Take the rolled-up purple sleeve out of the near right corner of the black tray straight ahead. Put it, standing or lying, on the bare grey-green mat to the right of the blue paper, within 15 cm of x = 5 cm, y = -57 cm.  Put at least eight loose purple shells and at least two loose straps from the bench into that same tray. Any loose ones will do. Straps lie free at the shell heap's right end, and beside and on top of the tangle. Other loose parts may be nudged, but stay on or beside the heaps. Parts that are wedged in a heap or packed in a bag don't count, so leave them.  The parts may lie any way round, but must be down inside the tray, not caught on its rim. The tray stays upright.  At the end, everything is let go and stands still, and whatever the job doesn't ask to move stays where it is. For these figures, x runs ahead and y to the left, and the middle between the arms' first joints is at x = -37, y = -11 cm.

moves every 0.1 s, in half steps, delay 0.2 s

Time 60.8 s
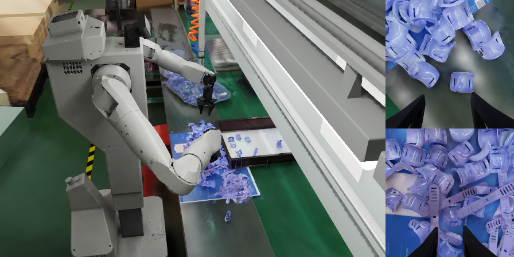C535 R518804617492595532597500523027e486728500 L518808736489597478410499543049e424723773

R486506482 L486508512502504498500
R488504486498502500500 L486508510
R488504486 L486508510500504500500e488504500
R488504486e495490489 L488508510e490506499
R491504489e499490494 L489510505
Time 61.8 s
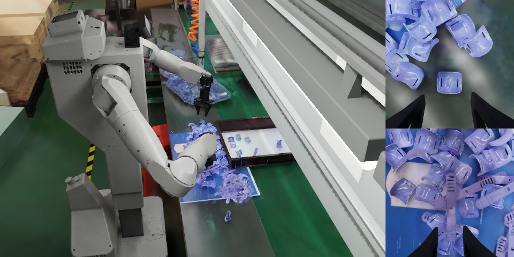C535 R513806612492595530597501523027e483726496 L514811739489597479411500546049e420722774

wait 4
R500518502 L500520502502502500500
R501536504 L500538500
R499550506 L498550498
R493554505 L497554490
R489548505 L499546492
R494540503 L502536498
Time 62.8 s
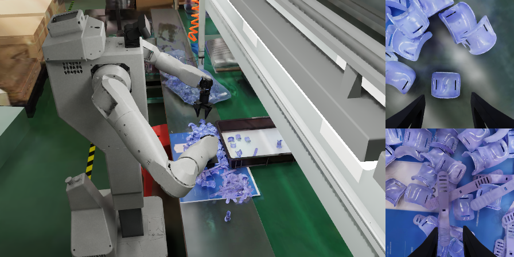C535 R515810612494595531598500521027e483727497 L514817740489597480412499547049e421724773

R498530502 L502526498
R496526501 L504520499
R496516501498498500473 L503512496498502500466
R496510501498498500473 L503506496498502500466
R496504501500500500485e494512503 L498502498500500502478
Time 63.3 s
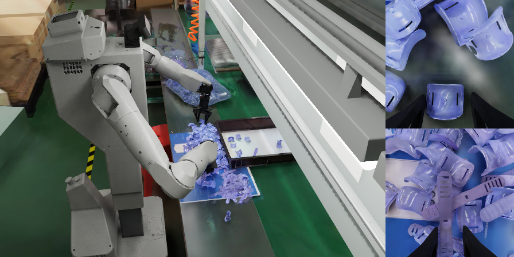C535 R514818612493595531598500522020e483731499 L514825740489597480412500547044e422728771

R498504502e492510501 L498502500502500502478
R494508499 L498502500502500502478
R492508499
R500478500 L498478498
R502450500 L498452498
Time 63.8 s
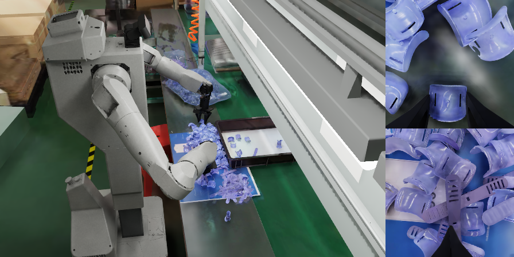C535 R514819612493595531598500522000e482732499 L514825739489597480412500548038e423729771

R500434502 L502434500
R510428499 L505430509
R508458497 L513450510
R502484498 L511474508
L506492501
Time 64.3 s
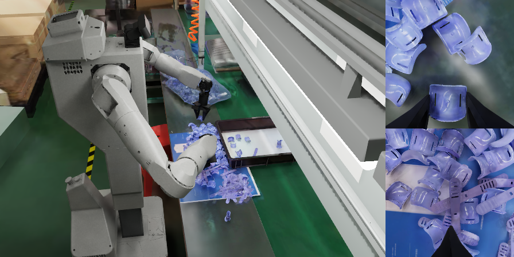C535 R513809613493595530597500522000e483729498 L511818738486597480413497549038e421725773

L504496499
L502498498
L502496498
L502496498
L502498500
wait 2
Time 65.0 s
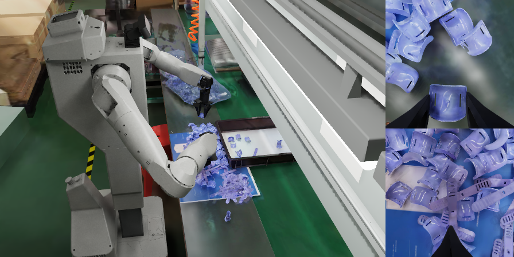C535 R514807613494595531597499522000e483727497 L514814740488597480412499548038e421723774

hold
R498508518504500501527
R495516534510498501527
R491526547514498504522
R488526555516498504505
R492532543512500502500
R494536529508500501500
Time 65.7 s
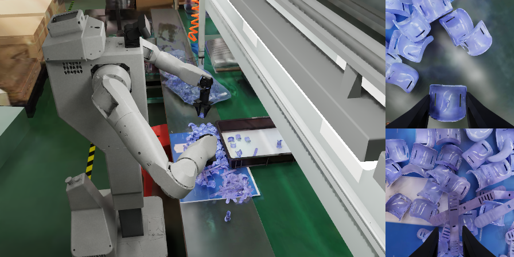C535 R512810618491593536597500523025e483731499 L514814740488597480412499548038e421723774

R496538514
R499534506
R503524505
R501520504
R499512504502498500473
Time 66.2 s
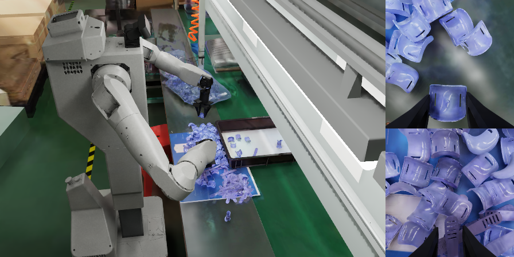C535 R512818623490591540598500522026e482736503 L514814740488597480412499548038e421723774

R499506504502498500473
R502500502500500498486
R502500502500500498486
R502500502500500500486
R502474502
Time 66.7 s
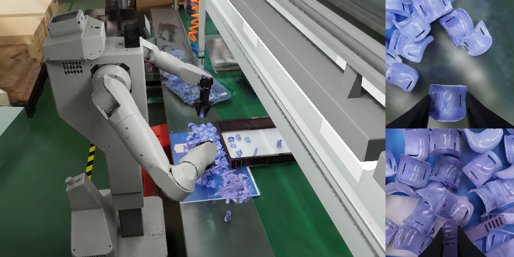C535 R512820623490591541597500522014e482737503 L514814740488597480412499548038e421723774

R502444502
R500426502
R504418501
R508452497
R507482495
R503498496
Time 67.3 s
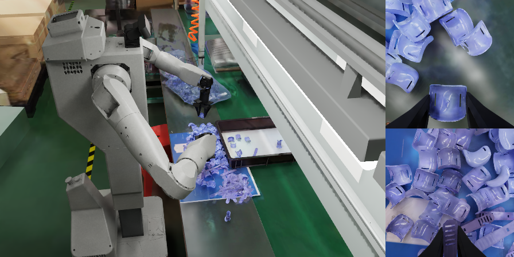C535 R511807624490591541597500523014e483734502 L514814740488597480412499548038e421723774

hold
hold
hold
hold
hold
hold
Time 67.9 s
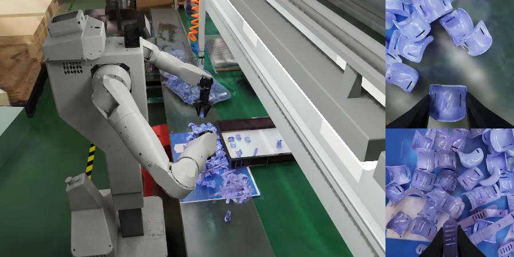C535 R512806624491591541597500523014e484733502 L514814740488597480412499548038e421724774

hold
R524492515494504497490 L522486487496492501490
R550486531488508496490 L544472476492486503490
R544484534492504497490 L539478479494490501490
R544474545497502495490 L552470475494490499490
R547478537492504497490 L552468473492484503490
R561482539488508496490 L561464470490480503490
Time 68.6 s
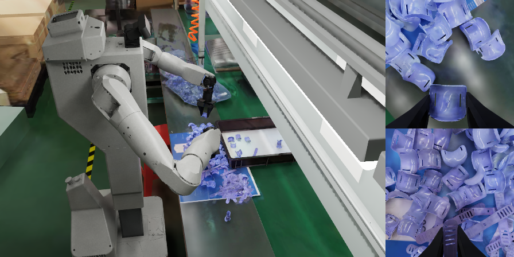C535 R518805627493593535598501519014e489733507 L519811736487596475409499542038e425726772

R543482536495504495490 L548472474492488499490
R539482538497504495490 L546478474496490499490
R542488532496506499490e539484540 L555480471496486501490
R556490534494508499490e550470549 L567478469494480503490
R544482532497502495490 L549482468494488501490
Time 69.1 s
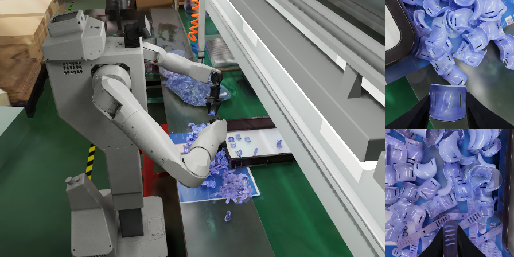C535 R528802634495595529599501513014e497733516 L530804731489594468404499529038e432729769

R546476535499502494490 L553486469496488497490
R542486532498504498490 L556492472498484500490
R550496531496508497490 L569492469498480500490
R537494525 L551490469498490498490
R538484532500502498490 L551492467498490498490
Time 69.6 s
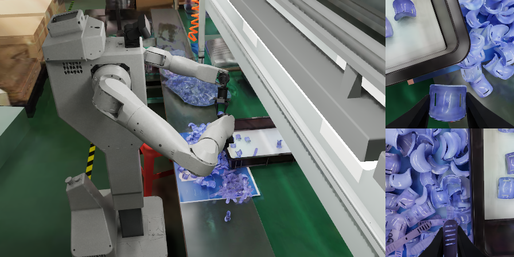C535 R538801640497596526600501508014e505727525 L543802725493593464401498515038e441733763

R542486534502504498490 L559498470500484500490
R550496533500506498490 L571500468500480500490
R529494526 L551496471500490498490
R528494528502502498490 L549494466500490498490
R536494531502504500490 L558496472500484498490
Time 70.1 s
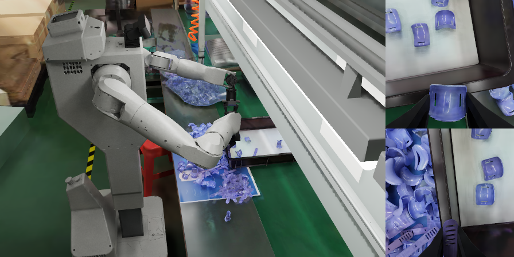C535 R547801645499597525600500503014e510725532 L556801717497593462400498503038e451736756

R546494531 L564498475502482498490
R545492539500504498490 L568496461500484498490
R547490543502504498490 L571494457500484500490
R535492537502504498490 L559496466500486500490
R540494534502506498490 L559496468500486498490
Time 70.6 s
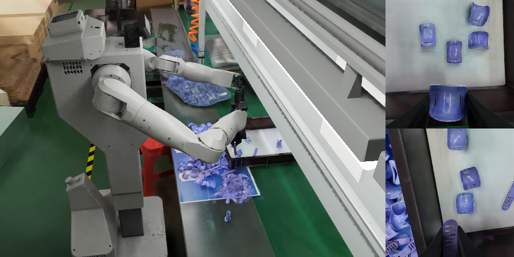C535 R556802650500597525600501499014e513725540 L570801710503593463401498489038e461739748

R545494537500506498490e517488549 L563500466500482498490
R539496528e515484536 L547502480500486498490
R535494535502502498490 L544506472500490500490
R537504538502504500490 L549516470500486500490
R548524535500506498490 L552534477502484500490
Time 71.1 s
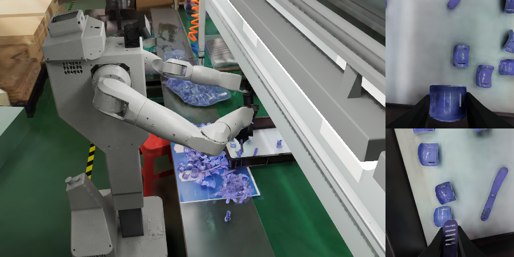C535 R565801657501597525600500494014e516724550 L583802703508593463403499476038e471740737

R539534536500506498490 L540546471500486500490
R522550529 L526554475500490500490
R511556522502502500490 L514556488500492500490
R504550513 L507546495
R501542508 L502538500500496500490
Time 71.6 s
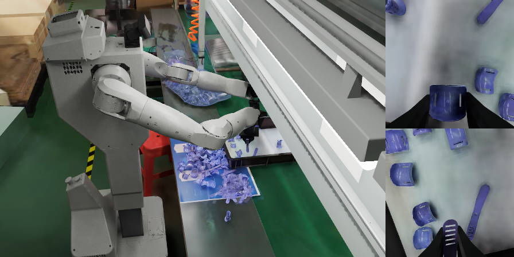C535 R574808663502597526599500489014e516727561 L593810698513593464406500465038e478741726

R503532506500500498490 L500532500
R503524508 L500526500
R501520508 L499522496
R499518506500500500490 L501516494500498500490
R499516506 L501516496
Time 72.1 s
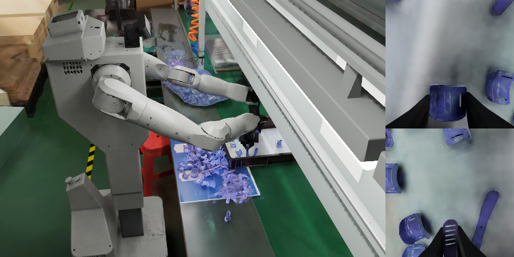C535 R575817664503597526599500488014e515731565 L593818699514593465407500462038e480743722

R501514506 L498516498
R501514506 L498516500
R499514506e491518509 L500514498
R499508506e491514505 L500510498
R495506505 L500504498
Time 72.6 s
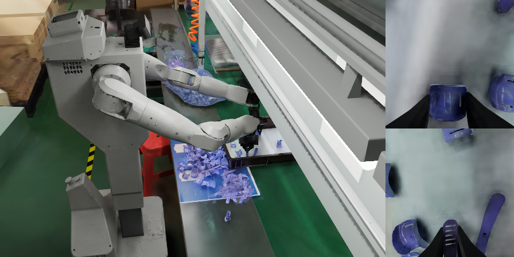C535 R575821664503597525599500488014e514733567 L593821699514593465408500462038e480744720

R495500505
R499498506
R501496506
R499498504
hold
hold
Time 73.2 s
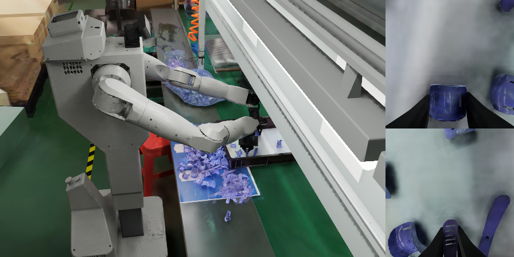C535 R575823664503597525599500488014e513735567 L593822699514593465408500462038e480744720

hold
R500498500500502500514 L500500498500498500514
R502498500500502500514 L500500500500498500514
R500502498500500500513 L500500500500500500513
hold
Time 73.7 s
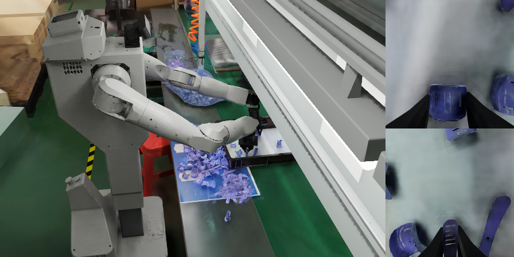C535 R575823664503597525599500488019e513735567 L593822699515593465408500461044e480744720

hold
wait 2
R498472500500496500500 L500474500
R498442500500492500500 L500448500
R494416497500486500500 L499426504
R502406488499484496500 L500418514
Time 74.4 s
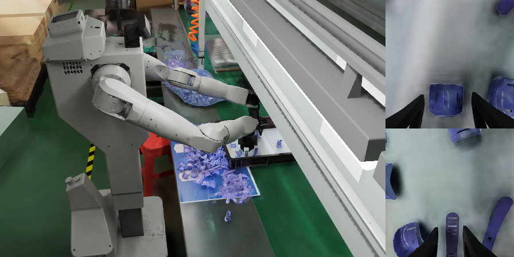C535 R573821665501597526599501490026e513733566 L593820697514593465408499462051e480744721

R493424479499482496500 L496418530
R480448473498482498500 L490422539
R479472477498486500500e501488466 L489444539
R475488476498486500500e496500469 L481464552
R469496479500486500500 L471476561
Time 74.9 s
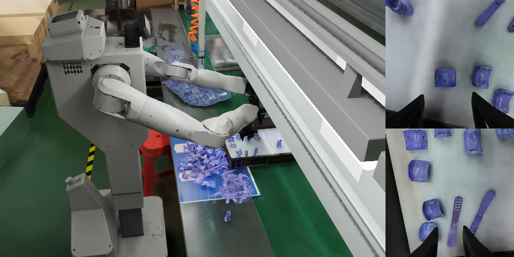C535 R570802663499597525600500505026e518723558 L591803701514593465407500462051e476740731

R463492479500484500500 L466476568
R478494481498490500500 L474488555
R482494481500490500522 L472496557502498502510
R476494481500488498522e492506473 L468496556500500502510
R467494477500484498514e489508466 L463492561498500502506
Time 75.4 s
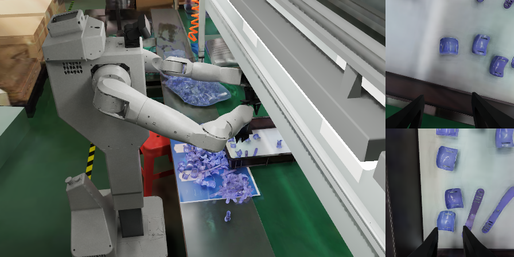C535 R562802658495597524599501516031e517722551 L586796715515593467408501461053e470737741

R474502480500490500500 L472494555
R467508475498488502500 L471496561
R457506474498484500500 L469494562
R456500472500482502500e487508464 L468494556
R454496467500480500500e483510459 L478496543
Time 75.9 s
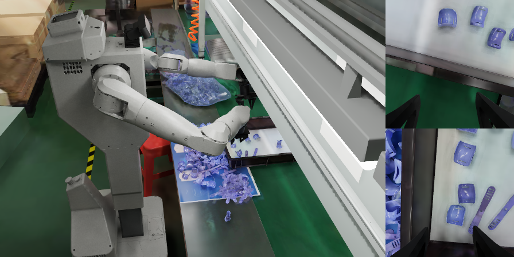C535 R556801654494597524596500527048e516722545 L580794727515593466408500461059e464736748

R447500462500476498500 L486498528
R454506467498484500500 L493498507e492508501
R454506467498482502500 L497500495e497510495
R452500465500478500500e477516460 L497506494
R459492476500480498500e476522468 L497506495
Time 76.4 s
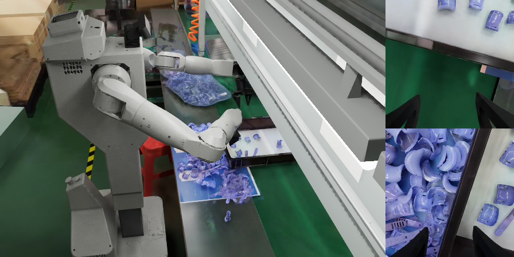C535 R543802647489597521590501543048e513722536 L576792735515593466408500460059e460735752

R452506469500482500500 L499504496
R439518459498476502500 L498502498
R444508468498478502500
R452506467498480500500e474518466
R448508465500476498500e469526463
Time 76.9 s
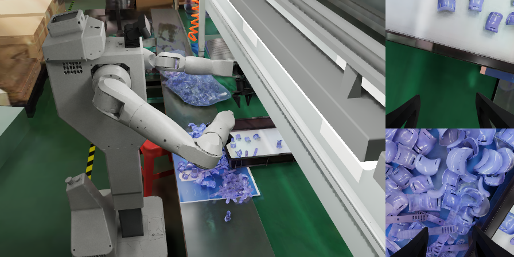C535 R531801640486597518580500560048e509724528 L576792734515593465408500460059e460735751

R442512466502476500500
R431524456497474504500
R439520461498472500500
R452512467498476500500e468526471
R450510467498476500500e462534470
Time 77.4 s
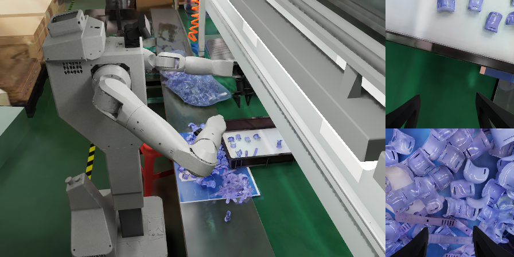C535 R518804632483597515565500576048e503727521 L576793734515593465408500460059e460735751

R436522465500472500500
R431530460497474504500
R439520463500476502500
R456510472500478498500e463524473
R461508472500480498500e461530474
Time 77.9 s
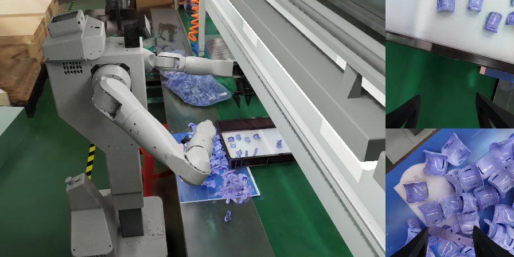C535 R504809624480598509546501589048e497731514 L576793734515593465408500460059e460735751

R459516478500486502500
R455520478497488504500
R472510484500488502500
R484502488500490498500e477518489
R488502488500492498500e473522488
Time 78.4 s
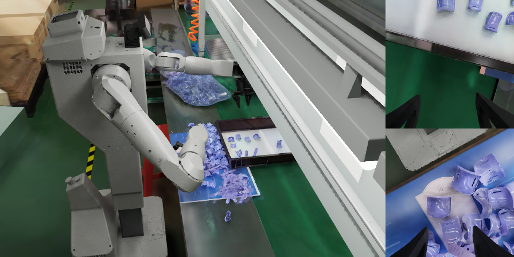C535 R495811619479598506533501594048e491734510 L576793734515593465408500460059e460735751

R477510489500494502500
R470514486497494504500
R483506490500494500500
R487502490500494500500
R493502493e485512494
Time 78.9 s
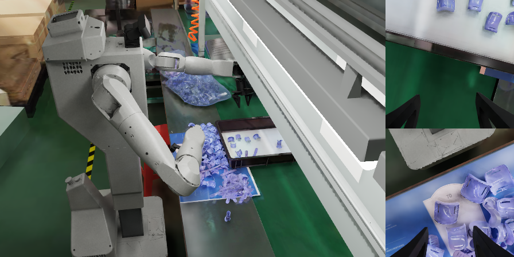C535 R492812617480598505527500596048e487737508 L576793734515593465408500460059e460735751

R497502495e486512498
R494504499
R492504497
hold
hold
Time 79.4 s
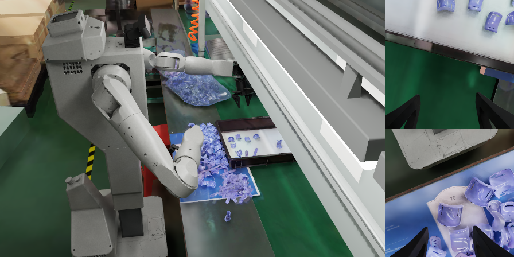C535 R491812616480598505525500597048e485738508 L576793734515593465408500460059e460735751

R500508500499500494500
R498518500498502488500
R494530501496504485500
R490536503496504485500
R489540505497502490500e478534511
R491542507499500494500e474538511
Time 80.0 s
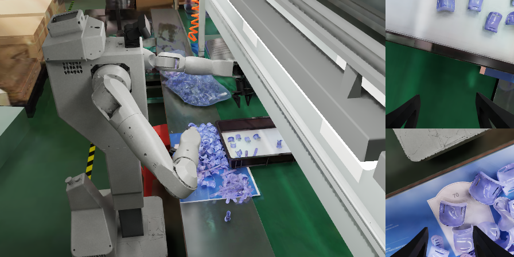C535 R492816614489599502527501596048e484739508 L576793734515593465408500460059e460735751

R490544503
R492538501
R496526501
R499520504
R499512504500500498466e487516504
